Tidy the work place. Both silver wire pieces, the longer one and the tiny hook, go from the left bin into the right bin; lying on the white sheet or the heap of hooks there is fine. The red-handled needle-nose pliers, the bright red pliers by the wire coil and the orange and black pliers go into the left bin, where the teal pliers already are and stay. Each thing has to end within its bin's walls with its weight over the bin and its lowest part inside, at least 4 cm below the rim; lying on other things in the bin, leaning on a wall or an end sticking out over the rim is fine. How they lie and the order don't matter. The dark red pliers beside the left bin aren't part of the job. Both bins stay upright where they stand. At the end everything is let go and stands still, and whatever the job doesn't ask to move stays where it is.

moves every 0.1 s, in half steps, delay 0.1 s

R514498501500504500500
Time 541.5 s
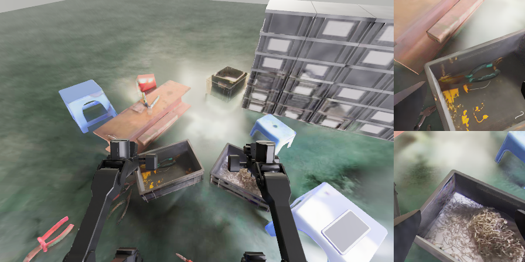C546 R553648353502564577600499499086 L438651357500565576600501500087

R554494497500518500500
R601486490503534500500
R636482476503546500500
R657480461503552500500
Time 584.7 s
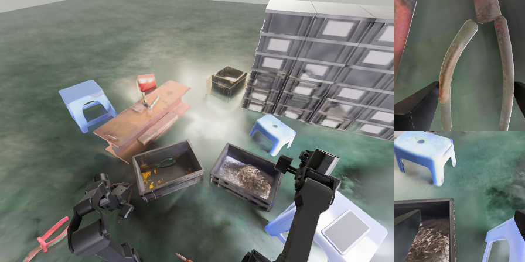C546 R603642337545562564582498443086 L403721322499600501593501463064

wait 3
L499492504
L499468519500504500490
L499436536500508500490
L500406547502512501490
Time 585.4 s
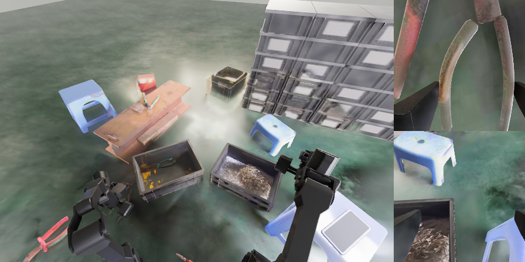C546 R603642337545562564582498443086 L403717325499600501592501462064

L509386546500514500490
L515376538500516500490
L521376525502516501490
L525390513502512501490
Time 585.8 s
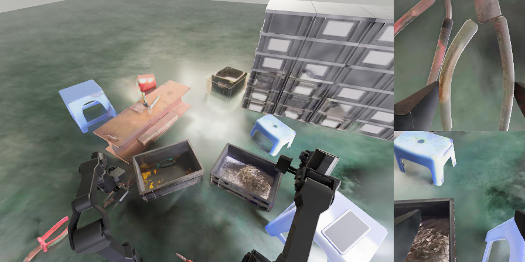C546 R603643337545562564582498443086 L405695334500600501588501453064

L524410505500510500490
L514444501500506500490
L506478499
hold
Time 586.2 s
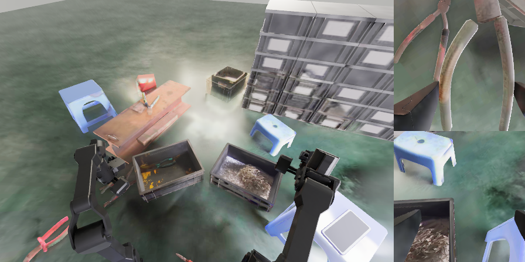C546 R603643337545562564582498443086 L408679335500600501585501448064

hold
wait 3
L508500516500508500490
L535504558500528500490
L572512602500548500490
